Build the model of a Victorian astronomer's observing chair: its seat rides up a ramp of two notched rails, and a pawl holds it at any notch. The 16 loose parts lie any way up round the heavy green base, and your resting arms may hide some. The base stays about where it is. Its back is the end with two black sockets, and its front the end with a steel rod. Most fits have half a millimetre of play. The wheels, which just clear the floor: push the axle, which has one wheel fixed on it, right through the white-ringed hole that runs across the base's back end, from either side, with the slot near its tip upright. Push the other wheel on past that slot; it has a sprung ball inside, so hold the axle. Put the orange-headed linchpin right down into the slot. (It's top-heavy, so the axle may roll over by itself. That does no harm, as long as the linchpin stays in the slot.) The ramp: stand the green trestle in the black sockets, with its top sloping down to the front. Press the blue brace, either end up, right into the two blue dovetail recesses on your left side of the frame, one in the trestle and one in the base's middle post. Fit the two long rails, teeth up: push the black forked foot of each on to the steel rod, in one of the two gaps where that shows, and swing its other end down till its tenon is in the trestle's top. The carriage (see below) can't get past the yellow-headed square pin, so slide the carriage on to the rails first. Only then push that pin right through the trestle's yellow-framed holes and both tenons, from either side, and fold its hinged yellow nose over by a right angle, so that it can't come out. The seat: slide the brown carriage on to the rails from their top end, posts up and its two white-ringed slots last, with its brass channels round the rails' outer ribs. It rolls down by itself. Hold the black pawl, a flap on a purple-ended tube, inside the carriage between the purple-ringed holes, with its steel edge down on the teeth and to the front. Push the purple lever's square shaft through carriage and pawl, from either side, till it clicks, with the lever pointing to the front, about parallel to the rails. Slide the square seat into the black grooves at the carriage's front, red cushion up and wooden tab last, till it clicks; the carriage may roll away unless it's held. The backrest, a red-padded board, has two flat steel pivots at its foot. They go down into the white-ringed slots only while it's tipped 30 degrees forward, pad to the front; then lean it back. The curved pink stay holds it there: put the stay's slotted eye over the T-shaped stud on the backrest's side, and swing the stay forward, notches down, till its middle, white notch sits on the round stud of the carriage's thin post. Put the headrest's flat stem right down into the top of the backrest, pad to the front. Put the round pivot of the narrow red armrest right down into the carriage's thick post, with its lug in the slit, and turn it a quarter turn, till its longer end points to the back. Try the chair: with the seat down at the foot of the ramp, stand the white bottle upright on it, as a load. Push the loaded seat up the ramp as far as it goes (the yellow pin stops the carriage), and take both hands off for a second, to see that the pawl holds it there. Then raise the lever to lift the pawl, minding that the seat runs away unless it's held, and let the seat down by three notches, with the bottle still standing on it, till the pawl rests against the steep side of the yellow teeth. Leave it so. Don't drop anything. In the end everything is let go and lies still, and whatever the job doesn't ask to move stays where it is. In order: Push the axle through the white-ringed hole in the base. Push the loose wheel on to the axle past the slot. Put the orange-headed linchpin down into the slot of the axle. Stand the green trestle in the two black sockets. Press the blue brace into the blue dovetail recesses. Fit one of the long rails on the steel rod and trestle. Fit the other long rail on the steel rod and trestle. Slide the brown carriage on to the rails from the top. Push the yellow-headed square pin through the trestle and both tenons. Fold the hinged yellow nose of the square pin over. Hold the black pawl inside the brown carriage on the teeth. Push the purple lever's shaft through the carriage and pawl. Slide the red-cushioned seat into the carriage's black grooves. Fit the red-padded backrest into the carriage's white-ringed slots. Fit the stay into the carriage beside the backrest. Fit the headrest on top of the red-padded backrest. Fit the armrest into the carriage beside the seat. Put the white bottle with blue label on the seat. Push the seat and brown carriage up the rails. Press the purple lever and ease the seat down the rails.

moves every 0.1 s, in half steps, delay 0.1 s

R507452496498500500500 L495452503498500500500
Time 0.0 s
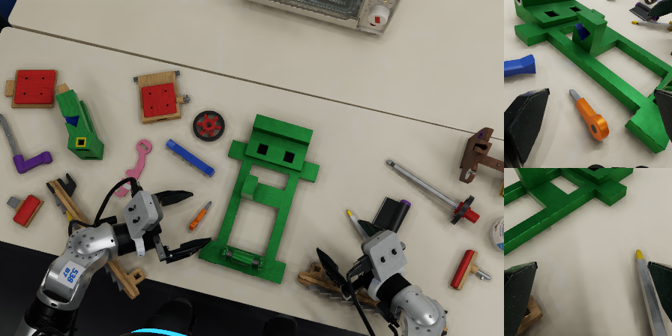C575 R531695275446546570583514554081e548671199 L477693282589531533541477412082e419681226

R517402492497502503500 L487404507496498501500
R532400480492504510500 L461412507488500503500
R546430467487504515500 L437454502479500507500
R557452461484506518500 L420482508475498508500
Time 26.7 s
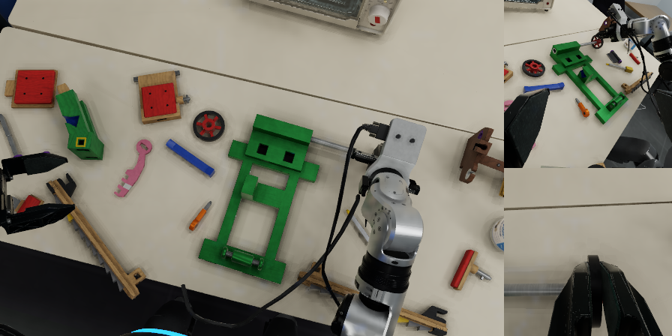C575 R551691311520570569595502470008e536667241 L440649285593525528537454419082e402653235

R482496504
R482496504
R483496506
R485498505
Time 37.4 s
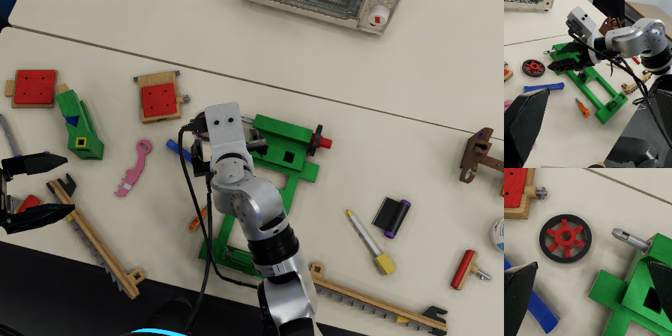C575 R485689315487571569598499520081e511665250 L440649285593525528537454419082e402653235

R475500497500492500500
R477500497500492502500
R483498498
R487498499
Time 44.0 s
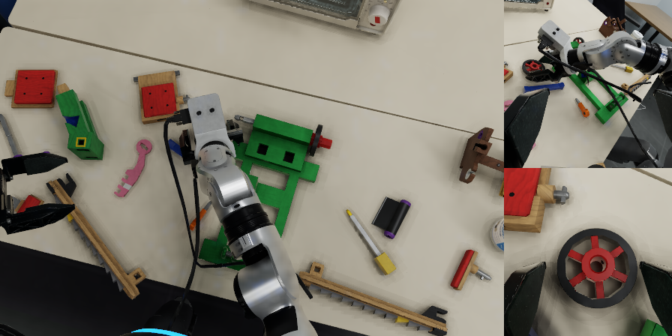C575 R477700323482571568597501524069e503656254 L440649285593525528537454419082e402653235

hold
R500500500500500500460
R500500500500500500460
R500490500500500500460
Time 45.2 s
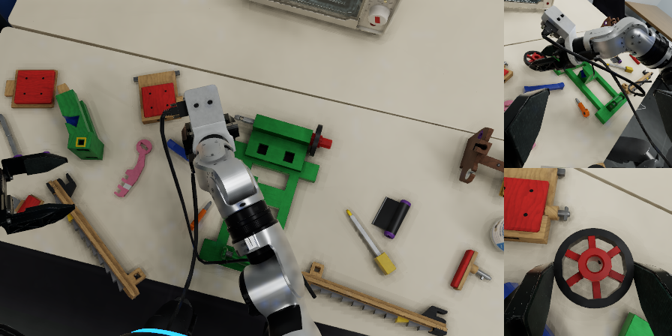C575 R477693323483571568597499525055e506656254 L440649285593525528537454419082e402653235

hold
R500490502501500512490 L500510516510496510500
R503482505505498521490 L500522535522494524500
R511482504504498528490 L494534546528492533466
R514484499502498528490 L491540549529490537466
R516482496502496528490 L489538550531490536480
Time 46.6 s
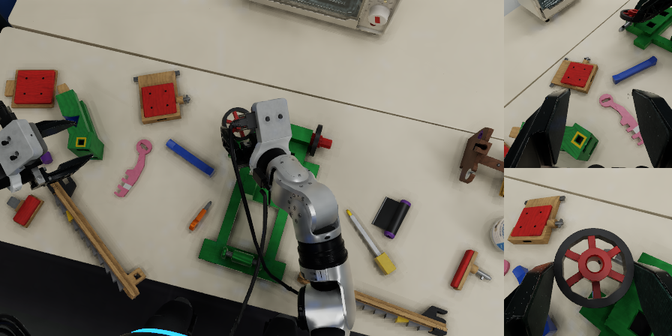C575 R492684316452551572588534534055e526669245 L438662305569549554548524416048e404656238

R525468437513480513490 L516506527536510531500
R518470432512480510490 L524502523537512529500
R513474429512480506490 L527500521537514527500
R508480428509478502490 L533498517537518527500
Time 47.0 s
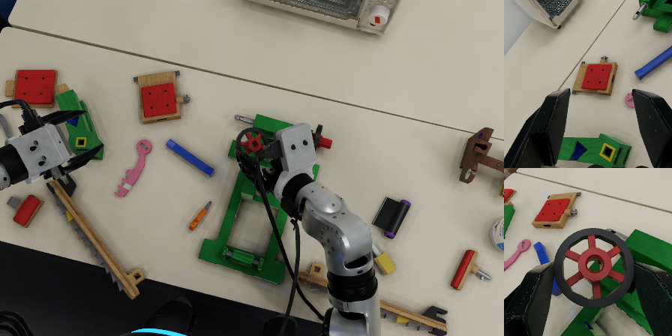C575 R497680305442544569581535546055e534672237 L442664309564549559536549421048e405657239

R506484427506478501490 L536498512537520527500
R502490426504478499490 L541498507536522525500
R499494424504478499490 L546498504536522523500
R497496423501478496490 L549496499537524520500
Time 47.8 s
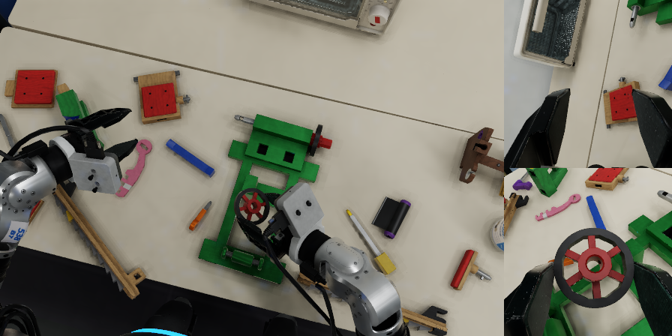C575 R496678282429544554569529567055e543673224 L457665309569542559499582443048e407659242

R506502492 L560500474532532515500
R505504497 L560502468532534513500
R505504497 L561504464530536514500
R506504499 L560506458529538512500
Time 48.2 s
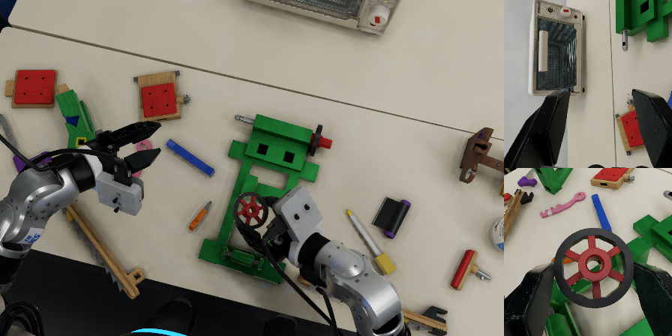C575 R496678281428545554568528568055e544673224 L467666304576539552481590460048e408661243

R506504499 L559508454527538512500
R508504498 L558510448527538510500
R508504498 L556510446525538509500
R508504498 L539506463518526506500
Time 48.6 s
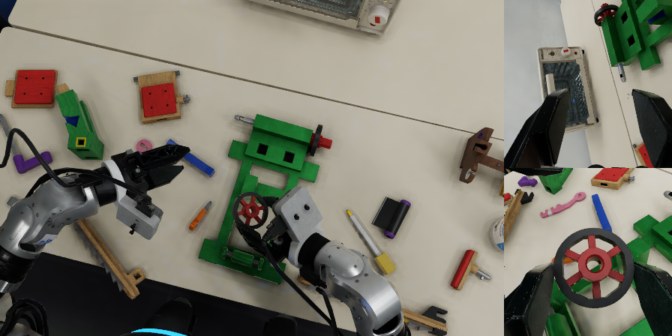C575 R496678281428545554568528568055e544673223 L476668296583538540468592479048e409662244

R508504498 L531506466515524505500
R508504498 L529506465513524503500
R504504499 L530506462513524503500
L524502470511518502500
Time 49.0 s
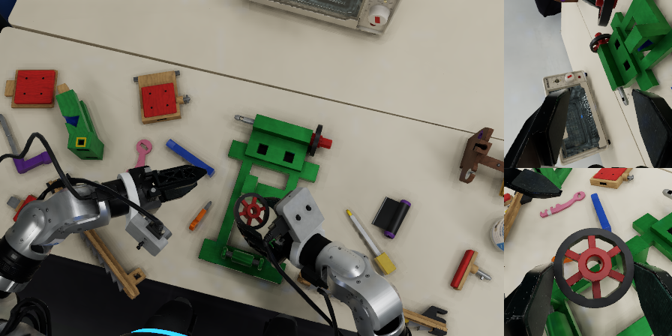C575 R496678281428545554568529567055e544673223 L481671290587539531462592490048e410663245

L521502475509516502500
L518500480508514500500
L516500480508514500500
L514500480506512499500
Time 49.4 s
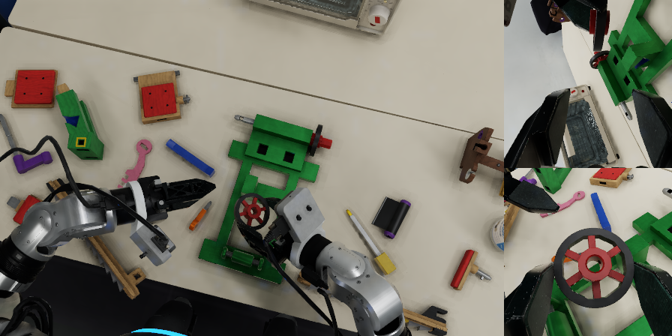C575 R496678281428545554568529567055e544673223 L483672286588540526460591497048e411664245

L514498482506512499500
L514498482506512499500
L515498484506510499500
L510498490504506499500
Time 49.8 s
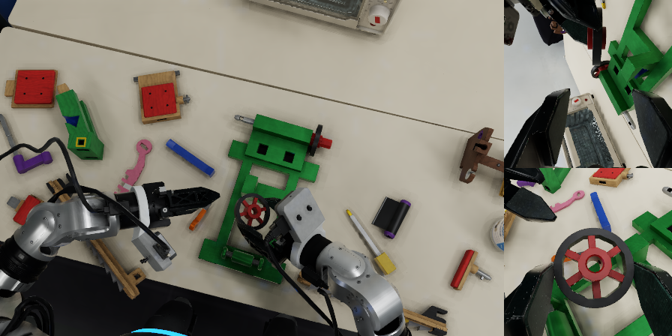C575 R496679281429545554568529567055e544673223 L484673284589540522459591501048e411664246

L508494492
L507494494
L505494497
L504494499
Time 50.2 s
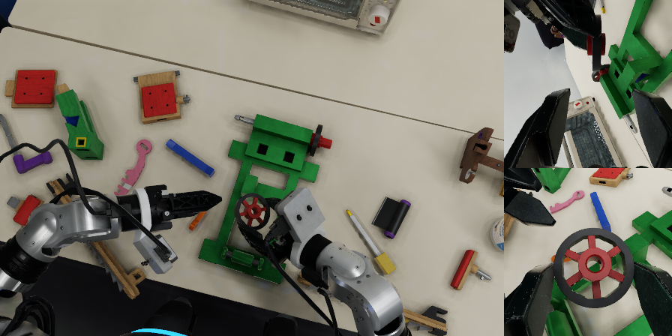C575 R496679281429545554569529567055e544673223 L485673283589540521459591502048e411664246

L506494499
L506494499
L504494499
L504494499
L504494499
L504494499
L504494499
L504496499
L503496497
hold
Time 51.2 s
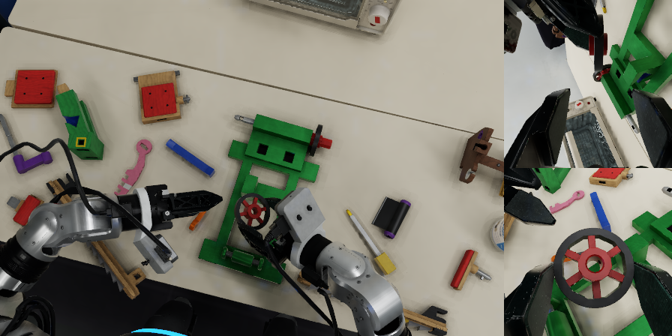C575 R496679281429545554569529567055e544673223 L485672283589539521459591503048e411664246

hold
hold
hold
L519506504500500498476
L532514507498500500476
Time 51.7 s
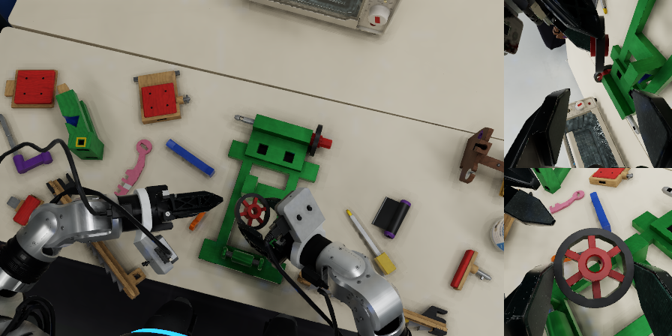C575 R496679281429545554569529567055e544673223 L486672283590538521460592503037e412665246

L535522509498498502488
L525524511
L521520510
L516516509
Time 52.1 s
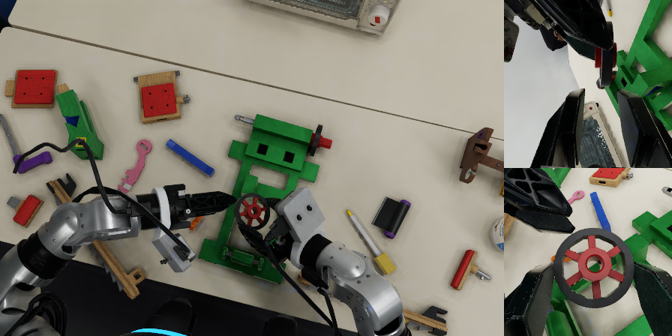C575 R496679281429545554569529567055e544673223 L492674284590538521461592503025e416668249

L516514507
L513512505
L513510505
L513510505
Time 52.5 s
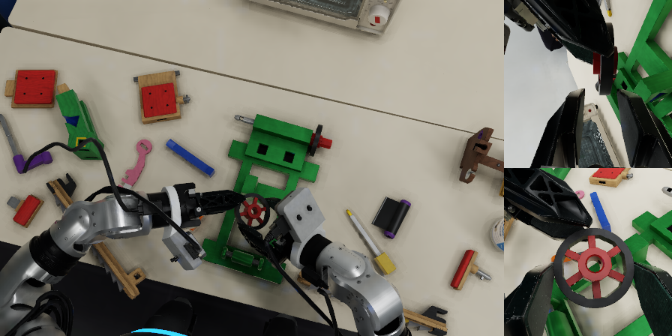C575 R496679281429545554569529567055e544673223 L495676285590538521460592502025e418670250

L512508506
L505508505
L501504504
hold
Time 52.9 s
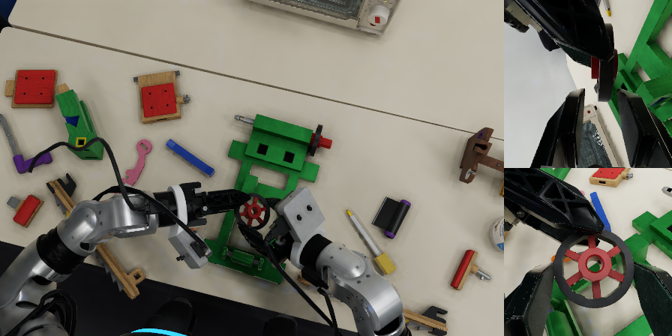C575 R496679281429545554569529567055e544673223 L496677285590539521460592502025e419671251

hold
L500500500500500500475
L500500500500500500475
L500500500500500500489
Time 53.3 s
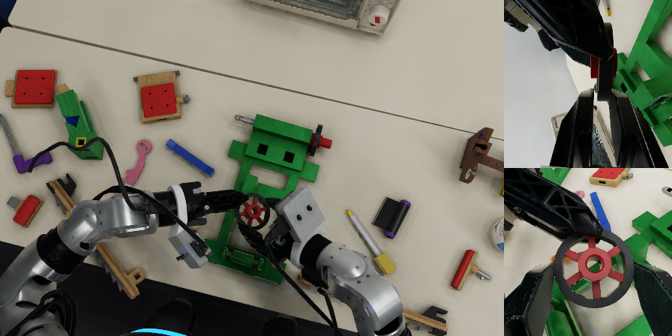C575 R496678281429545554569529567055e544673223 L496677285590539521460591502008e419671251

L502498500500500500493
L500500500500500500493
L500500500500500500493
R500500500500500500514
R500498500500500500514
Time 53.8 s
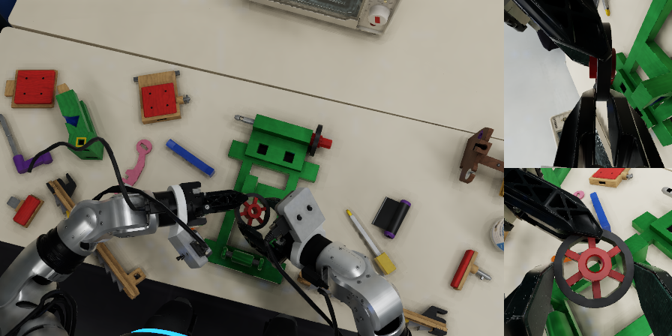C575 R496678281429545554569529567056e544673223 L496677285590539521460591502008e419671251

R509494494500500500511
R518488488
R523484483
R520484481
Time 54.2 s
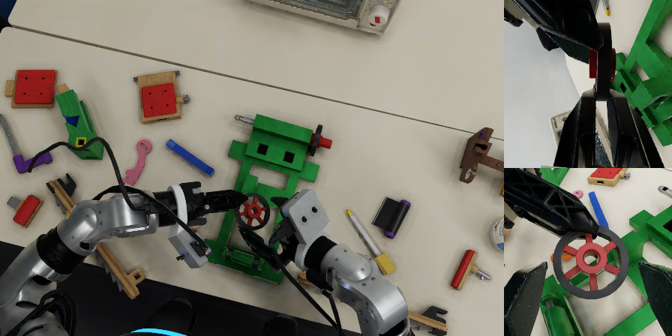C575 R499677280429545554569530566067e545673221 L496677285590539521460591502008e419671251

R519486483
R515488486
R514490489e520484487
R512490489e520482487
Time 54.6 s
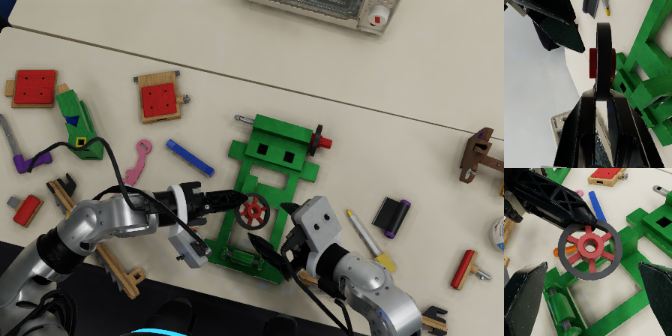C575 R502675277429545554569530566067e548671219 L496677285590539521460591502008e419671251

R510488490
R510490490
R509492494
R505494497
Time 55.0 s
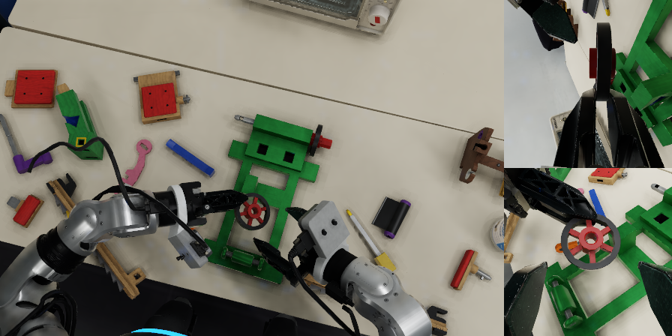C575 R504674276429545554569530566067e550669217 L496677285590539521460591502008e419671251

hold
hold
hold
hold
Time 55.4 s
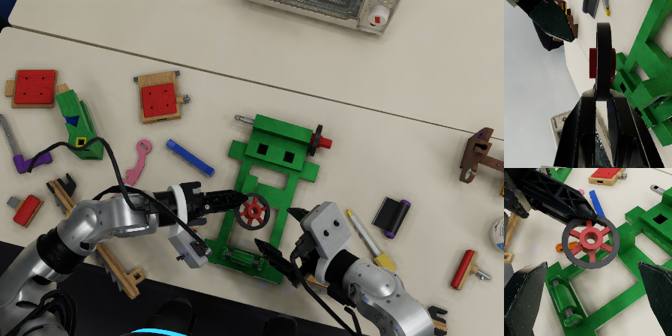C575 R504674275429545554569530566067e550669217 L496677285590539521460591502008e420670251

hold
hold
R516496527508508498500 L507502513504504509493
R532494552515516495500 L514504524511508520493
R546494569519522494500 L515510529510510526493
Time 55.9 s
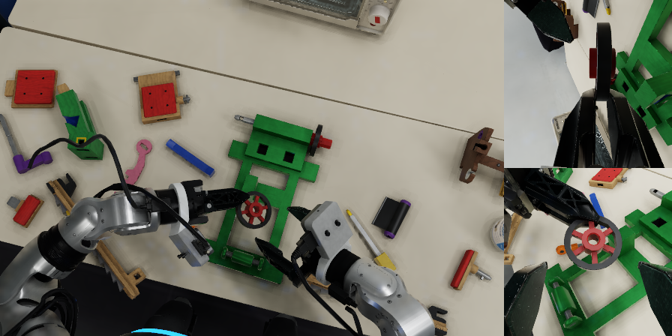C575 R506673279430543558571527565067e550669217 L498676287588542521456590507008e421669254

R549498571520520489500 L509516531511508528493
R552502574521520485500 L504518536511506530493
R546504566521518483500 L502516534511506528493
R547508565523516476465 L499514539513504532493
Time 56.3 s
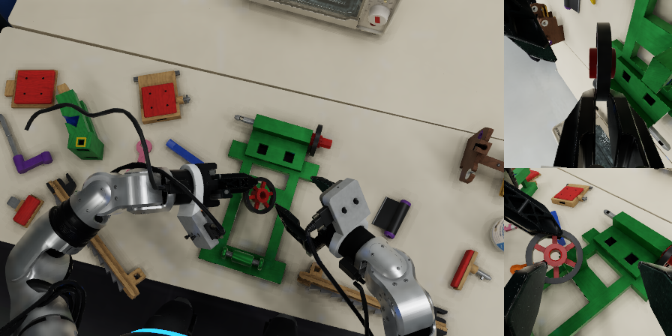C575 R514673291440539570579515559067e550668220 L500677293582554520443580516008e426664261

R548508567526514471465 L494510546516502535493
R536504549519508477479 L494506536512500526493
R532508544517506474495 L488502540512498528493
R534508543519504467500 L486494548518498533493
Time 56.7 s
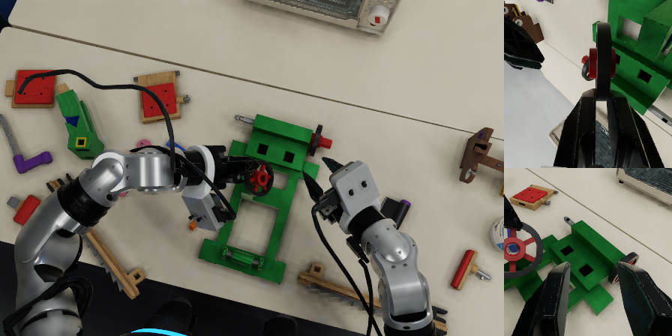C575 R520675300450538578583497555033e550667222 L499677299572566524430568523008e431658267

R535512547522502460500 L481482560523496538493
R532516542521498456500 L473482563523494538493
R524518535519494455500 L465488565523488538493
R521518530516492453500 L464494568523486538493
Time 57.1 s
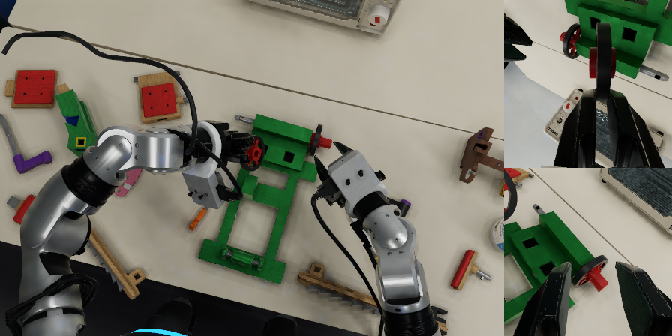C575 R525678307458540582579471555032e550666225 L496673310556575536417547531008e436651271

R514518526513490456500 L460516568523484538493
R511520522511488457500 L456536569522484536493
R507514515507490470500 L464534551516488527493
R507514513506490470500 L470536548518492525493
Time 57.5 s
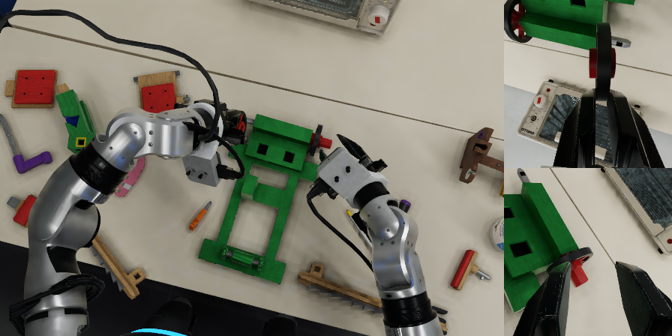C575 R527682310462544581566452558032e550664227 L490678320536580548407525528008e440648272

R507512511506490470500 L474542547520494526493
R507512511506490470500 L471542545520494524493
R506514509504488470500 L484540536519496522493
R506514509504488470500 L494538526517498519493
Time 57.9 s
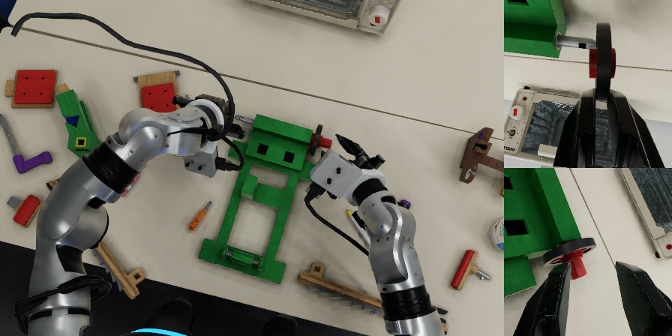C575 R528686311464549579553441561032e550663229 L487685326525578557405510528008e443649272

R506512507504490472500 L502536520514498517493
R503506505504492481500 L496522519511498514493
R504506507501492479500 L495510513508498508493
R506508507501490477500 L492502510505498505493
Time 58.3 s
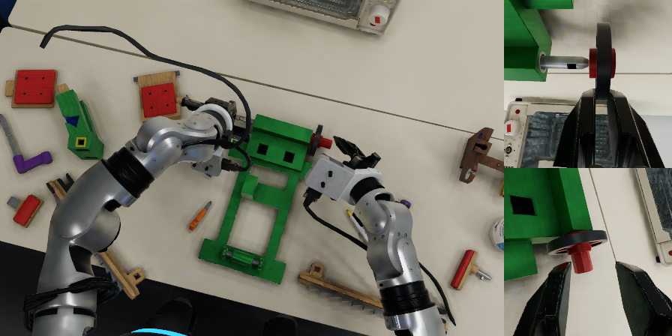C575 R528689311465554577542436564032e550662230 L488690328520577561404502529008e445651272

R508510506501490477500 L495498507
R507510505501490479500 L497498505
R505508505502492481500 L497496505
R505508505502492481500 L497496505
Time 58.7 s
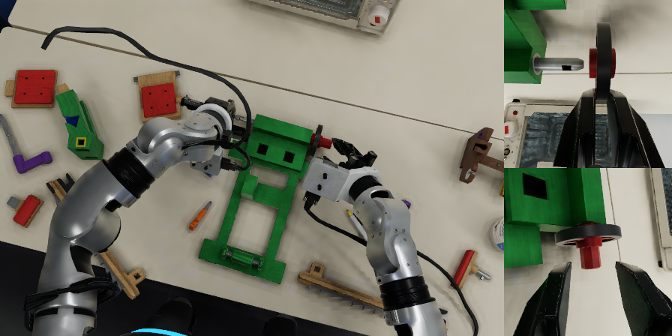C575 R528693310467559574530432567032e550661231 L488690328520576561404501529008e445651272

R505506505502492481500 L497498505
R505498505501496487500 L497498505
R503494505503498493500 L497496505
R504490507 L497496505
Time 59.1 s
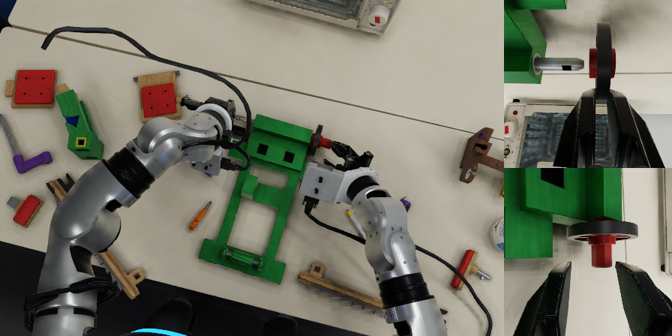C575 R528695310468562572523431569032e550661232 L488690328520576561404501529008e445651272

R504488507 L497498505
R504488507 L497498505
R504488509 L497496505
R504488509 L495496505
R504490507 L495498505
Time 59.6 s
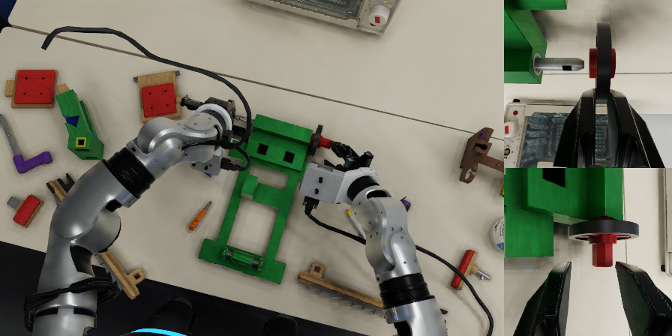C575 R529695310468562572523431569032e550661232 L488690328520576561404501529008e445651272

R502488508 L497498505
R502488508 L497496505
R502488508 L495496505
R502488508 L495496505
R502488508 L495496505
R501490506 L497496505
